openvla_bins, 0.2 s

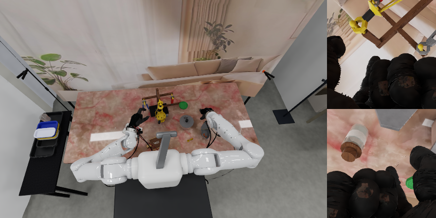R 320 59 1431, -38 45 81, -23 80 -56, 35, tips 7 -122 200, 5 -172 200, 8 -122 130, 21 -120 123, 32 -118 111. L -125 37 1278, 91 -39 16, -42 -78 47, 48, tips -18 113 192, -15 175 195, -1 122 125, 9 123 120, 18 125 101. Camera 1426, -2 -51 -86

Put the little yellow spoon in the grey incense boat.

114 143 121 128 117 117 91 128 128 128 128 128 128 128 128 128 128 128 128 128 128 128 128 128 128 128 128 128 134 128 128 128 128 128 128 128 128 128 128 128 128 128 128 128
